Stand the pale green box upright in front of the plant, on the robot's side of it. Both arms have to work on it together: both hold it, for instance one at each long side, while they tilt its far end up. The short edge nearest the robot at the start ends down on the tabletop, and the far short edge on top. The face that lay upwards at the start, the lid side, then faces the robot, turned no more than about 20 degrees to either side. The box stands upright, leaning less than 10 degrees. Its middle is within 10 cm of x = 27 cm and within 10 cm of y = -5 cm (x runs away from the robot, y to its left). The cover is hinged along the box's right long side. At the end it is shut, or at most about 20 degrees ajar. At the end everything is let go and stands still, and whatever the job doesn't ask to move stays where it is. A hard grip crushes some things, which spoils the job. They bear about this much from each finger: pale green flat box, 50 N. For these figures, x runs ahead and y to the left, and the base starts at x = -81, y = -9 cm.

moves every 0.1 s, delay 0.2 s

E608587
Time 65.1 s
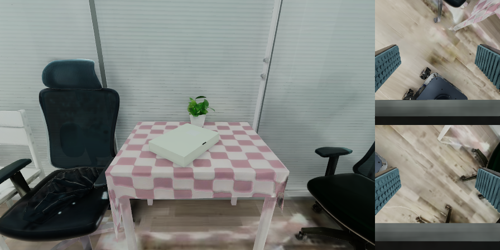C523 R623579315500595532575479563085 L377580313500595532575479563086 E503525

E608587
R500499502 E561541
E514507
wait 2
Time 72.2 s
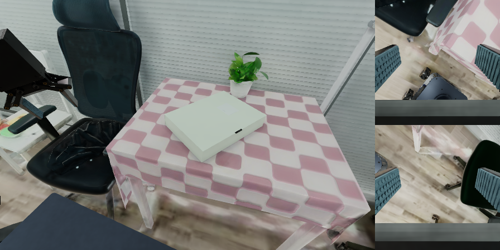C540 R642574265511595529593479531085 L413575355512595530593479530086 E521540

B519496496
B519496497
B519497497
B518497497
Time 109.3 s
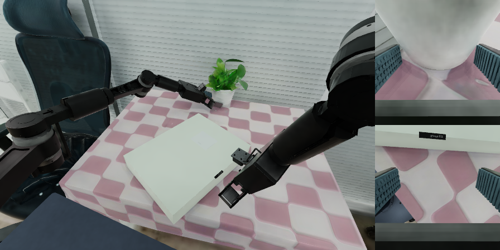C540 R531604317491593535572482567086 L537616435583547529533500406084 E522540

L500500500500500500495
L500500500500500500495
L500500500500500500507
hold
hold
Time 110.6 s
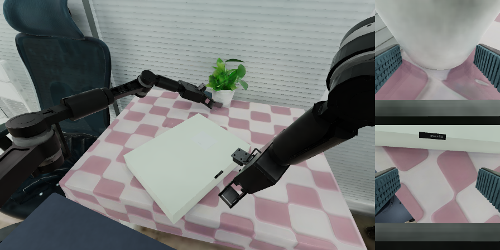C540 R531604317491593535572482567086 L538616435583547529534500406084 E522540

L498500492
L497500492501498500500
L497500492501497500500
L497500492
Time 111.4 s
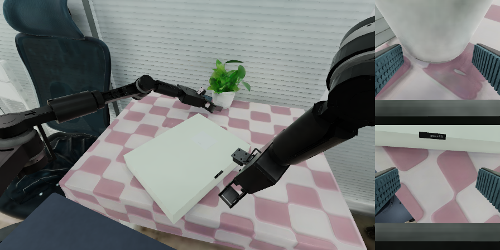C540 R531604317491593535572482567086 L536617429581547535540499409081 E522540

L498500494500498501507
L498500496
L499500497
L499500499500500500507
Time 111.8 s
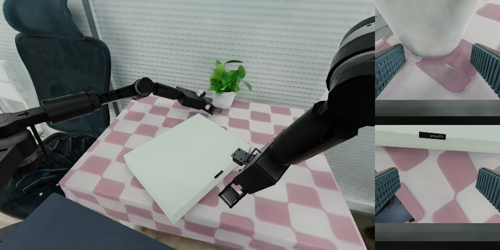C540 R531604317491593535572482567086 L535617426580548537543499410077 E522540

hold
hold
L500500499500500500507
hold
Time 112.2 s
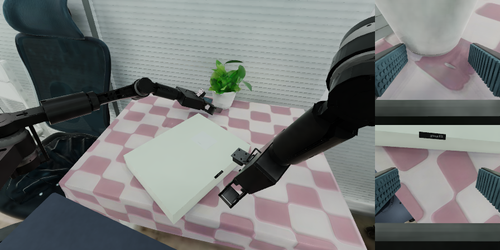C540 R531604317491593535572482567086 L535617426579548537543500410074 E522540

hold
L500500500500500500507
hold
L501501502500500500514
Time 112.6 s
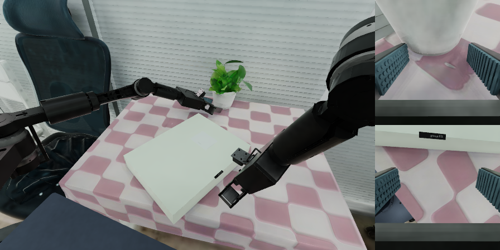C540 R531604317491593535572482567086 L534617426579548538543499410071 E522540

L502502505500500500516
L505502508500500500513
L508502509
L510502507
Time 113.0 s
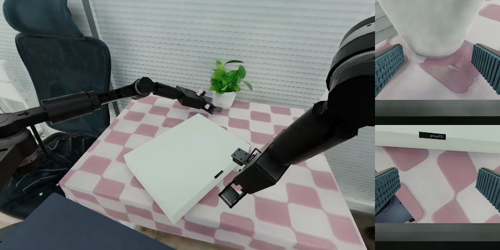C540 R531604317491593535572482567086 L535616428579547538543500410081 E522540

L510502507
L509501503
L505500502
L503500500
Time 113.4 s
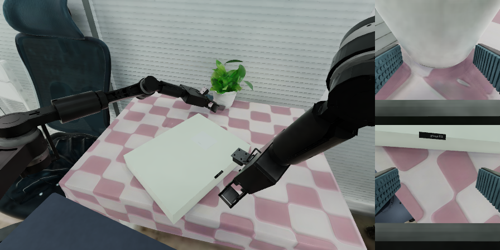C540 R531604317491593535572482567086 L539617431579547538543500410083 E522540

hold
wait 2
L500500500500500500495
L500500500500500500495
L500500500500500500495
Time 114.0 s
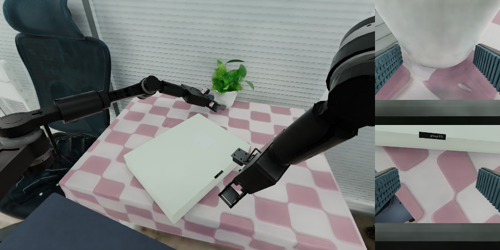C540 R531604317491593535572482567086 L540617432579547538543500410083 E522540

L500501500500500500507
hold
hold
hold
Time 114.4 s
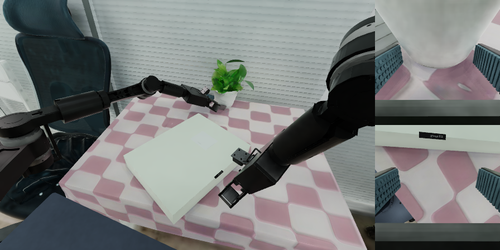C540 R531604317491593535572482567086 L540617432579547538543500410083 E522540

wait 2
L499500499
L499500498
L497500497
L495499495
L495499495
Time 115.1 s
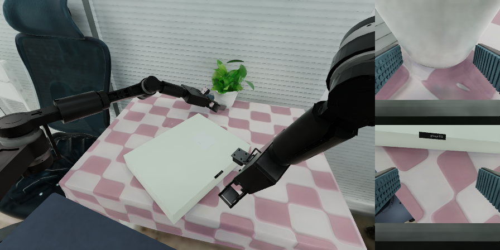C540 R531604317491593535572482567086 L540617431580547538543500410083 E522540

L494499495
L494499494500500500495
L500500500500500500495
L500500500
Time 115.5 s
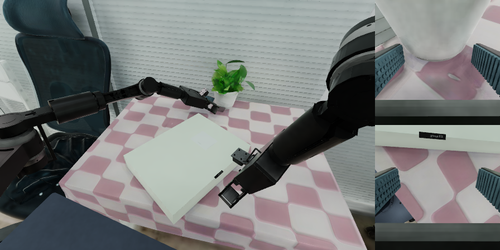C540 R531604317491593535572482567086 L538617428580548537543500410079 E522540

L499500498
hold
hold
hold
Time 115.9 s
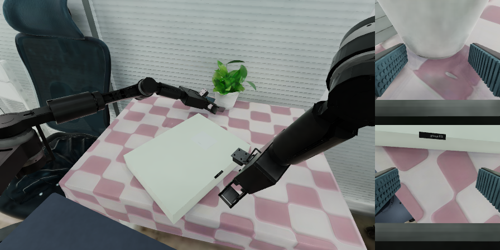C540 R531604317491593535572482567086 L538617427580547537543500410074 E522540

R502497501500501501460 L497498499500500500511
R504494502501501501460 L495497498500500500511
R510490506503502502460 L491494498500500500509
R515486510505503503460 L487491497
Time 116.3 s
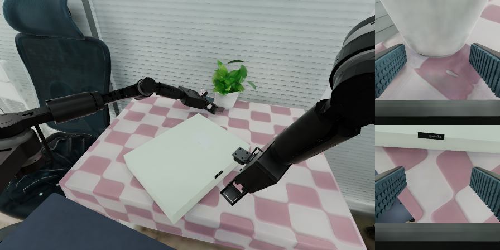C540 R531603317491593535573482566065 L537617427580547538543500410078 E522540

R520484519507505504471 L482487497501502502500
R523485525508506505486 L478485496502505503500
R526488533509506507500 L475482494502510505500
R527490539510507507506 L472480493503513508500
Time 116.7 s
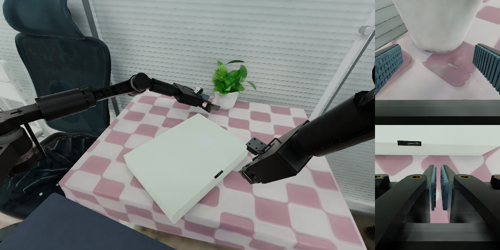C540 R538597323488590543577481561003 L531612426580548536540502409083 E522540

R527494544511508507506 L470479493503514508500
R527497547511508508506 L468479492503514509500
R526501550511508508506 L466480490504515509500
R524504551512508508506 L466481488504516509500
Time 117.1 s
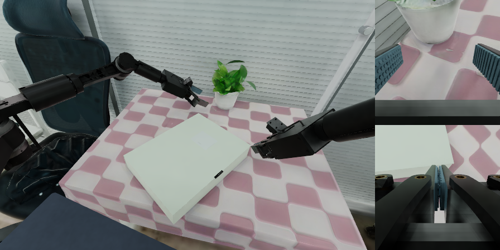C540 R549593341484580558585481549001 L518604422579557522520510403083 E522540

R522507552512508508505 L466483487504515509500
R520509552511508508505 L466485486504515509500
R518511552511508508505 L465488484504516510500
R516512553512508507505 L464490482504516510500
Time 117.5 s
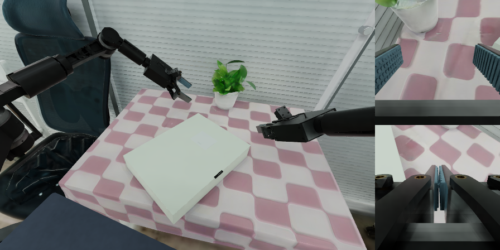C540 R559595363483566573592484535002 L503597417574566508495518402083 E522540

R513514552512507507505 L466493479504515510500
R512516553512507507505 L466496477504515510500
R508518552511508507505 L468499475504516509500
R506519552511508507505 L470502473504516509500
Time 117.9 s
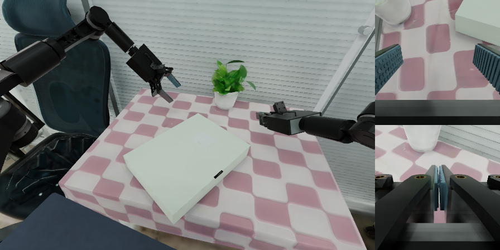C540 R566599387487549586598491520002 L488593408564577495468521408083 E522540

R502518550510506505505 L474505472504515509500
R500518548508504504505 L478507470504514509500
R497518544504502502505 L484509471503513509500
R496517541501500500505 L489511472503513508500
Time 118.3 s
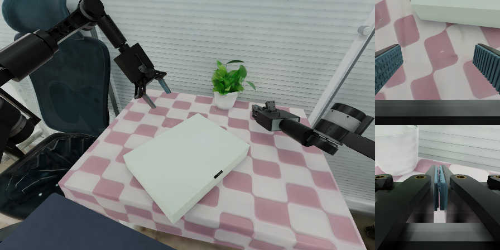C540 R569605407492535593600499509002 L477594398552584487446521418083 E522540

R493514536500499500505 L495511474503509506500
R493511533500500500505 L499510477502506504500
R493509527500500501505 L502509482501504502500
R493506521500500501505 L503508486
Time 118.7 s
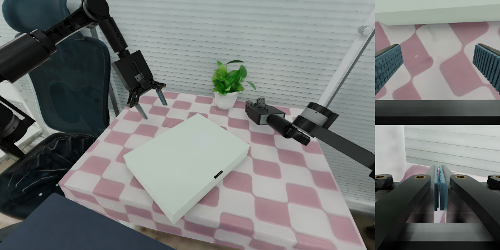C540 R569613427493531595600499507002 L472599384538591483429517431083 E522540

R495503514500500501505 L502505491
R496502508500500501505 L501503495
R496501504500500501505 L501501497
R499500501500500500505
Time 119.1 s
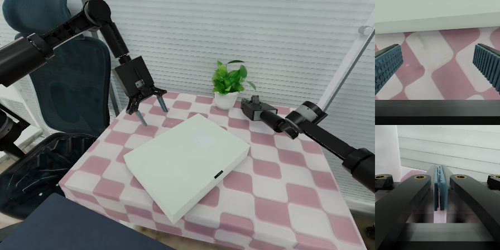C540 R567615435493531595600499508002 L473601378536592483427516433083 E522540

R500500500500500500505
R500500500500500500505
R500500500500500500505
R497500499500500500505
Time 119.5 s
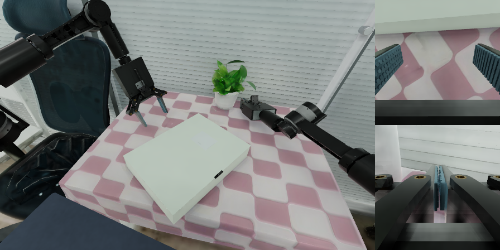C540 R566615436493531595600499508002 L473601378536592483427516433083 E522540

R494500499500500500505
R490500499500500500505
R487500499500500500505
R488499499500500500505
R489500499500500500505
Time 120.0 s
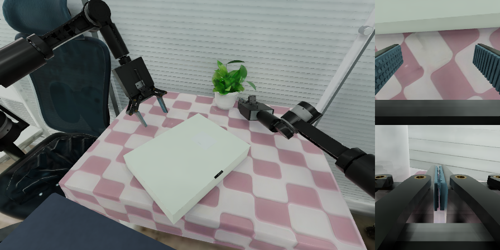C540 R563615435493531595600500508002 L473601378536592483427516433083 E522540

R492500498500500499505
R493500497500500500505
R495500496500500500505
R495500495500500499505
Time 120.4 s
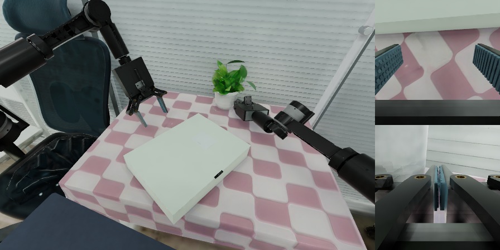C540 R559615435493531595600500507002 L473601378536592483427516433083 E522540

R495500495500500500505
R495500494500500500505
R495500494500500499505
R495499494500500499505
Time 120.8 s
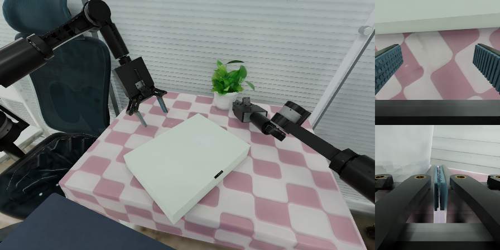C540 R557616433494532595600501507002 L473601378536592483427516433083 E522540

R496500495500500500505
R497500496500500500505
R499500498500500500505
R500500500500500500505
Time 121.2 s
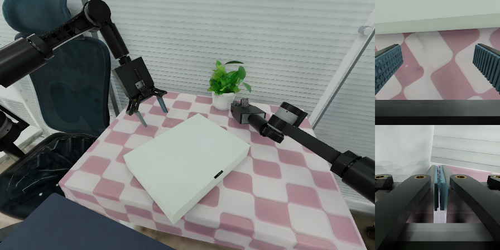C540 R555616430494532595600500507002 L473601378536592483427516433083 E522540

R500500500500500500505
R500500500500500500505
R503499498500500500505
R505499496500500500505
R510497490500500500505
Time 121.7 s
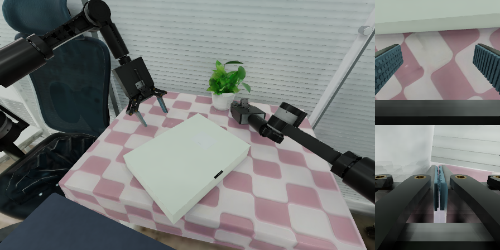C540 R555615430493532595600500507002 L473601378536592483427516433083 E522540

R514496484500500500505
R518492477500500500505
R519489471500500500505
R518487465496497497505
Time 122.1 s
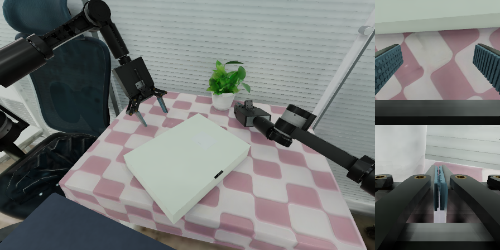C540 R558614424493532595600501508002 L473601378536592483427516433083 E522540

R515485460492495494505
R513483454490494494505
R510482451489493493505
R507481448488493493505
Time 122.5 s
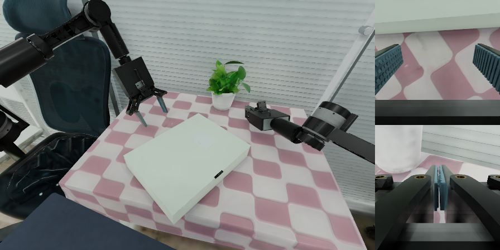C540 R563609410490537592599496512002 L473601378536592483427516433083 E522540

R503482447488493493505
R499483446488492493505
R496484446488492493505
R493486446488493493505
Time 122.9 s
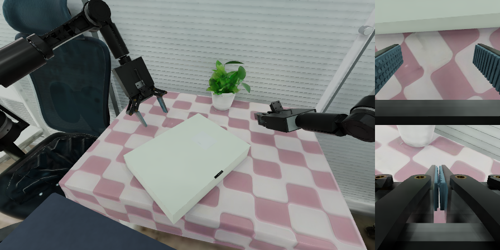C540 R565601385485557581595486528002 L473601378536592483427516433083 E522540

R490487446489492493505
R486489446489492492505
R484490447488492492505
R480493448488492492505
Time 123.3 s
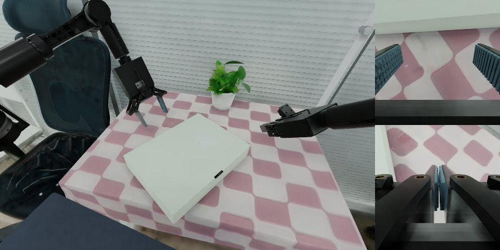C540 R562596361483572567589482542002 L473601378536592483427516433083 E522540

R477496448488492492505
R474500452489492492505
R472504456490492493505
R472508464490493494505
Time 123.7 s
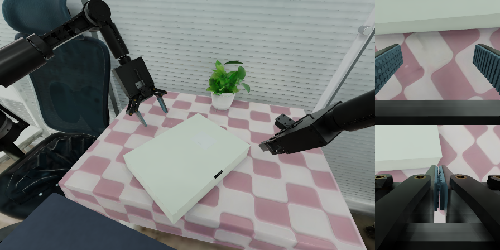C540 R552594338485585550581481556002 L473601378536592483427516433083 E522540

R472511471491494494505
R475513479494495495505
R479513486496496497505
R485510492498498498505
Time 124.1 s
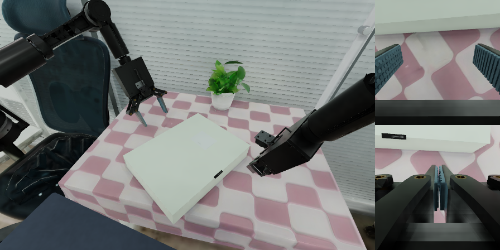C540 R541598323489592537573482566002 L473601378536592483427516433083 E522540

R491507496499500499505
R496504498500500500505
R499501500500500500505
R500500500500500500505
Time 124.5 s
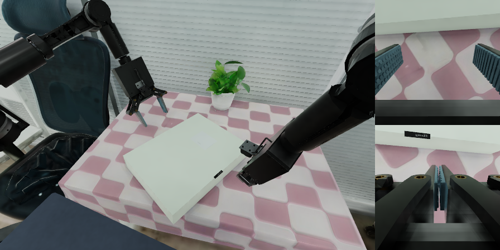C540 R535601320490594534571482569002 L473601378536592483427516433083 E522540

R500501499500500500505
R500500500500500500505
R500500500500500500505
R500500500500500500505
R500504499500500500540 L501504503
R500508499500500500540 L503507505
R499514499499500500540 L505512506
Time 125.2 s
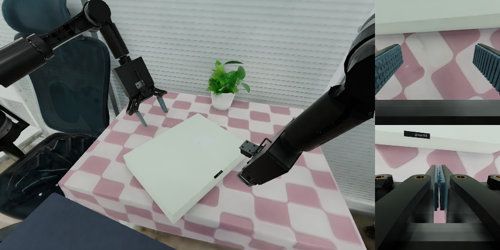C540 R535601320491594534571482568007 L473602378537591483428516433083 E522540

R499519498499500500540 L506517508
R498521500500500500540 L505520506
R497521501500500500529 L505522502500501500500
R494518506500500500514 L508520496
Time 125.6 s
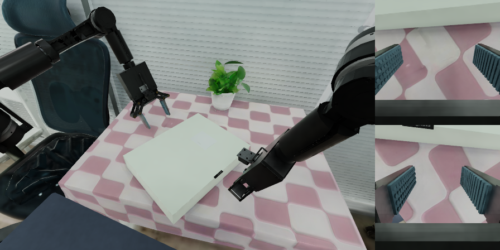C540 R535608320491594533571483568063 L475607381537591483428516433083 E522540

R491516509 L510517492
R489510510 L510511490
R488505511 L511506488
R490503510 L510503490
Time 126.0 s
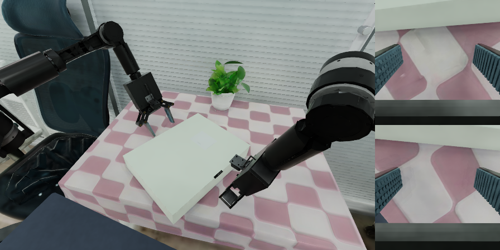C540 R532615322491594533571483568083 L479615379537591482427516434083 E522540

R492501507 L507501492
R494500506 L506500493
R494500506 L506500494
R495500505 L505500494
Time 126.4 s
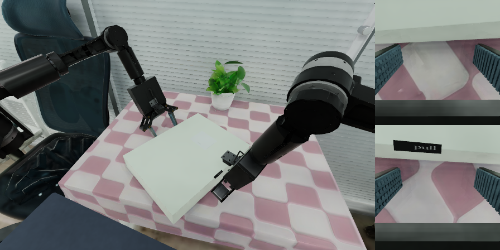C540 R528616326491594533571483568083 L482616375536591482427516434083 E522540

R495500505 L504500495
R496500504 L504500496
R497500504 L504500496
R498500503 L503500497
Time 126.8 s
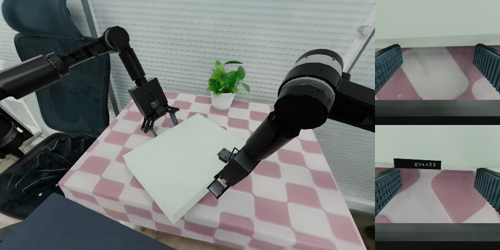C540 R526616328491594533571483568083 L484617374536592483428516433083 E522540

R498500501 L502499498
R498500502 L502499498
R499500502 L502500498
L502499498
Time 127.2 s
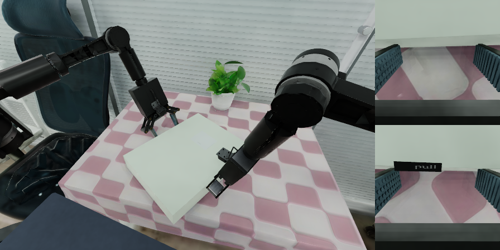C540 R526616328492594532572483567085 L484617374536592484428516433083 E522540

R499499501 L501499498
R499499501 L502499498
R498499502 L502499498
R498500502 L501500498
L502500497
L502499498
R499496502501499499500 L502496498500501498500
R499492503502498498500 L502493497500500496500
R500486506504497496500 L501485497501499493500
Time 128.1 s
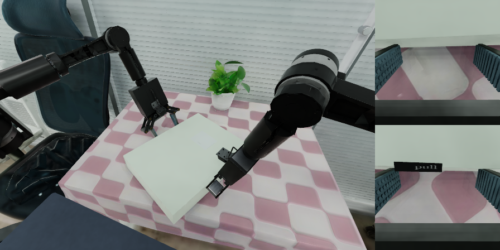C540 R526616328492594532572483567085 L484617374536592484428517433083 E522540

R500480508506496494500 L501480498502498491500
R501476510508495492500 L501476499503498489500
R502474512509494491500 L500474500504497487500
R502475514509494490500 L499475501505497486500
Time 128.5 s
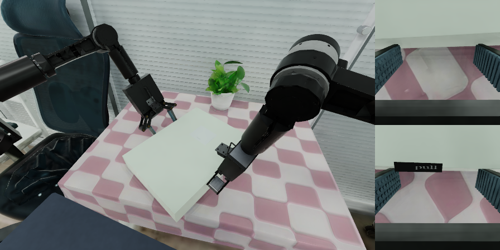C540 R527610330498593537568474568085 L483611374546588488432526432083 E522540

R503476516510494490500 L499476502505497485500
R502477516511494490500 L500477503506498485500
R502478516511494490500 L500478503506499486500
R501481514510494491500 L500480503506499487500
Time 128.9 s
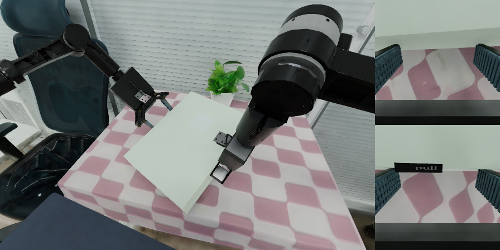C540 R530600336508586550558455568085 L482601376563578498442545432083 E522540

R501483513509495492500 L500482503506499488500
R500487510506496495500 L500487501504499492500
R499492507504497497500 L501491500502500495500
R499496504502498499500 L502495498
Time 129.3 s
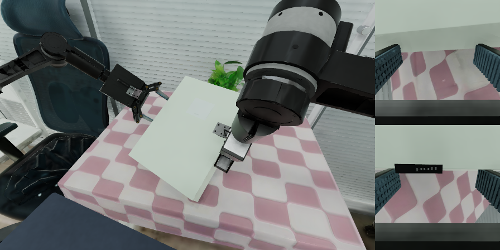C540 R531592342515577562547439564085 L482593379576565507453561436083 E522540

R498499502 L502498497
R497500501 L502498497
R497500501 L502499497
R498499501 L502499497
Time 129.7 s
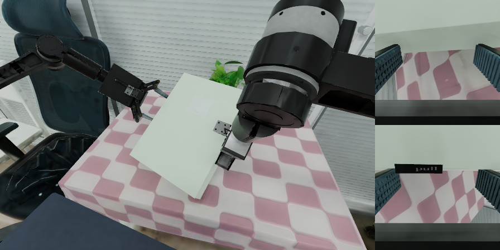C540 R532591343515575564545437563085 L482592379578563508455563437083 E522540

R498499501 L502499497
R497500501 L502499497
R497500501 L502498497
R498498502502499499500 L502497498500501498500
R498496504503498498500 L502496499501500497500
R499493506504497497500 L501492500503500496500
R500490509505496495500 L501489501504501494500
R500488512507495494500 L501487502505500491500
R500486514509495493500 L500486503507500490500
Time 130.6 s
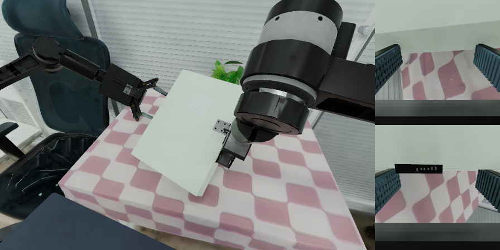C540 R532588345517572568542433561085 L482589380580559510458568439084 E522540

R501485516511495492500 L500485504508500490500
R501485517512494492500 L500484504508500490500
R500486518511494492500 L500485504509501490500
R500486518511495492500 L501486505510501490500
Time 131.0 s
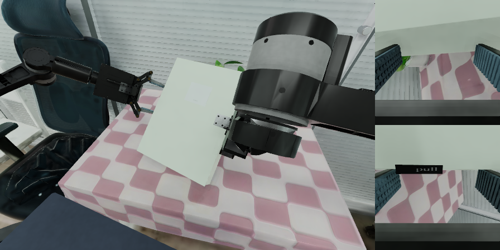C540 R534582351520559578531420552085 L482583383588545517470580448084 E522540

R500488518512494492500 L501488505510501490500
R500490518512494493500 L501489504510501491500
R500490518512494493500 L502490504510501492500
R500492518512495493500 L502491504511502492500
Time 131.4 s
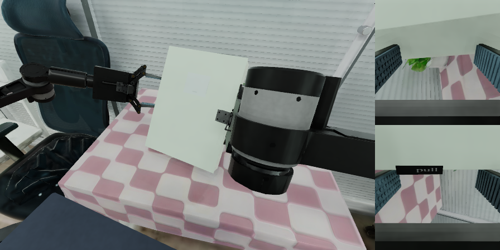C540 R536576359520542589519410538085 L481577387593528523482591462084 E522540

R500494518512495493500 L502492505512502493500
R499495518512494494500 L502494505512502494500
R500497518512494494500 L503495504512502494500
R500497518513495494500 L503495504512502494500
